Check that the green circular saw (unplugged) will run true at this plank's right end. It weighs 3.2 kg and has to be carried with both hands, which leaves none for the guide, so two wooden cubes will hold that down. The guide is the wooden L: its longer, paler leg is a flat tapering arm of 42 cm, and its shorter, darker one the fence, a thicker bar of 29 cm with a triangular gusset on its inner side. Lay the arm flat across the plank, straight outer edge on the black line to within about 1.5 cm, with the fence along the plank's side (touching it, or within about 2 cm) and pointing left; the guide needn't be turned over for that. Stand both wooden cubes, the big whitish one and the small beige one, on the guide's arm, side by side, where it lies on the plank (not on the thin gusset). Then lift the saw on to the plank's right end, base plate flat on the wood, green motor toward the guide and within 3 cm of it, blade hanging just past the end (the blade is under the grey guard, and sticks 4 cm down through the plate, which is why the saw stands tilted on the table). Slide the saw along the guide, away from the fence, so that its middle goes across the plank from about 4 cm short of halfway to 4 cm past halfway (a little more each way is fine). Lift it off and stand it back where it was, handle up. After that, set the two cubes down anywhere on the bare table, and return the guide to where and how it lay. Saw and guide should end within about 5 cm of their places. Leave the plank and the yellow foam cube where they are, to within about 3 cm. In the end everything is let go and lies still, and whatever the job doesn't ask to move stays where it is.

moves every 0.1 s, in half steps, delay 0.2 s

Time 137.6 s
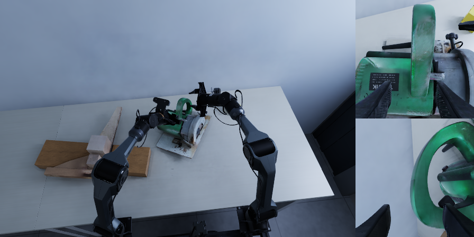C557 R514710418437559550505567426057 L492718398543569559589480459051

L502484506
L502484506
L502484506
L500484506
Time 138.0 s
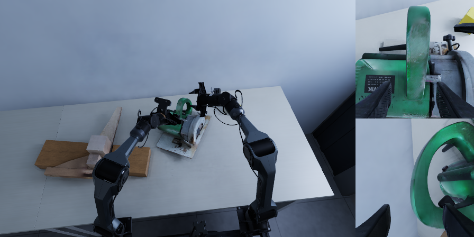C557 R514710418437559550505567426057 L493718398543568559589480459051

L502486506
L500488504
L500492502
L500496500
hold
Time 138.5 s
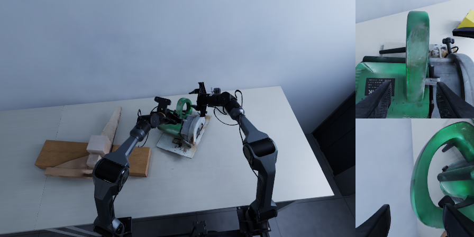C557 R514710418437559550505567426057 L493717398543567560589480459051

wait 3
R491514509 L509506509
R480528521 L519514519
R470536528 L524524528
R466532530 L524536528
R470522524 L518538523
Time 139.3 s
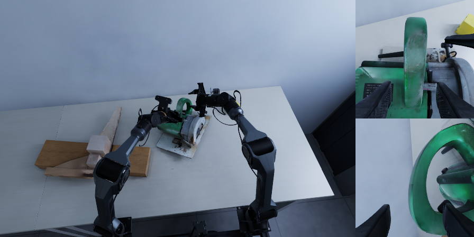C557 R512714420437560549505567426057 L495716401544565561589480458051

R476514522 L515534519
R481510519 L511528517
R483506517 L509524515
R485506515 L509524513
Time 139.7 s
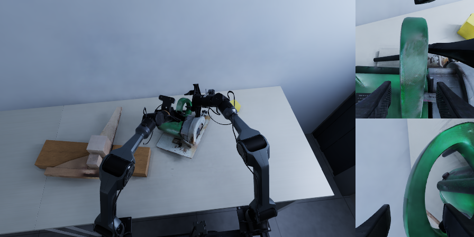C557 R508718423437560549505567426057 L498721404544566561589479458051

R489502511 L507520509
R491502511 L507520509
R489504511 L507520509
R489504511 L507522511
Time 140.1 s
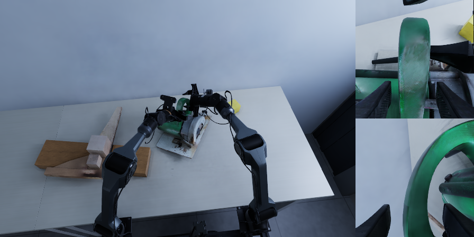C557 R506720424437560549505567426057 L499723406544566561589479459051

R491502509 L504518506
R496500506 L502516504
R498496504 L500512502
R498494504 L500510500
